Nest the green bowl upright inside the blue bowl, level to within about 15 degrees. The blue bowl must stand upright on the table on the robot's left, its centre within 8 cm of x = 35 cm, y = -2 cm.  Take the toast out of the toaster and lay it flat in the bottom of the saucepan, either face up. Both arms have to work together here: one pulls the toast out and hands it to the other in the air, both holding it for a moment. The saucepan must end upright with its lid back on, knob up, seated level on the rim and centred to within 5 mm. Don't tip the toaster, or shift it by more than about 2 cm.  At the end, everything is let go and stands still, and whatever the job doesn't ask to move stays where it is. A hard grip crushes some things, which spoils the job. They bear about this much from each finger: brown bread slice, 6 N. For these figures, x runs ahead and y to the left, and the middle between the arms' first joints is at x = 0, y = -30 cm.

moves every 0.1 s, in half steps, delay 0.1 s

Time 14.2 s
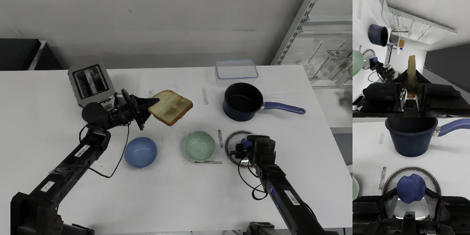C560 R573710338502571570600500498058 L486639347593487535480404518014

R500500500501500498520
hold
hold
R504502497
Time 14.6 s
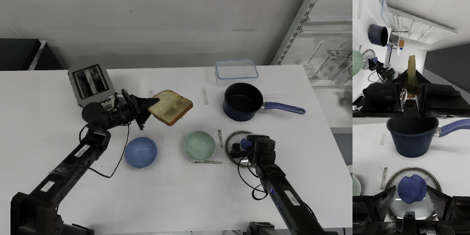C560 R573709338501571571600501498077 L486639347593487535480404518014

R503502499
R500466475499500502500
R497430452499500506500
R485420453496500520500
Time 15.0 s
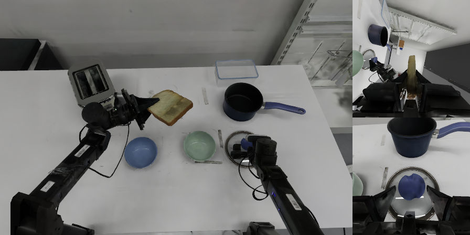C560 R573702335501569572600501497077 L486639347593487535480404518014

R475436463492502535500
R457442470490502543500
R447434475491502545500
R438426480493502546500
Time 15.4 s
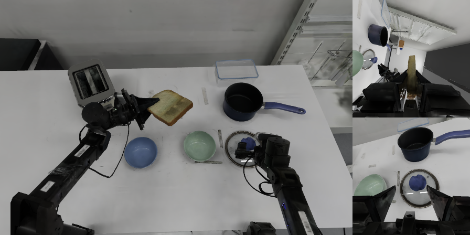C560 R565686330484569570596526496077 L486639347593487535480404518014

R433424481491502545500
R430424482492504544500
R429428484492504544500
R431432485491504545500
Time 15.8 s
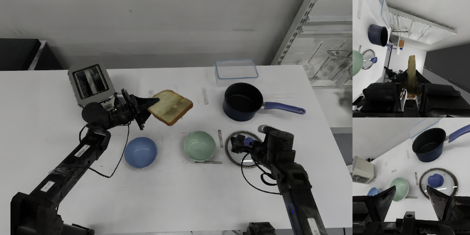C560 R552671328467564569586551494077 L486639347593487535480404518014

R430430486493504546500
R432432487494504544461
R433434488492504544461
R435434489492504544474
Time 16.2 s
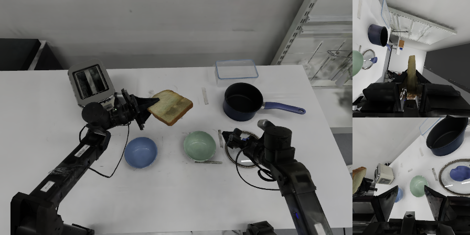C560 R541660326453557568571570491046 L486639347593487535480404518014

R435434489494504544493
R436430492495506545500
R436426492496506544500
R437422495496506544500
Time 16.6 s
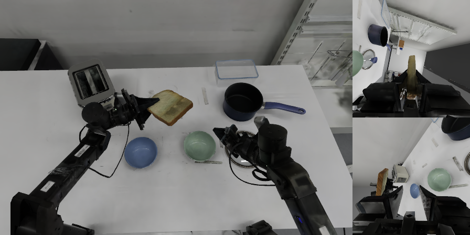C560 R526645324439542567546588487039 L486639347593487535480404518014

R437422495495506543500
R437420495495506543500
R437418495495506543500
R464448499498506529500
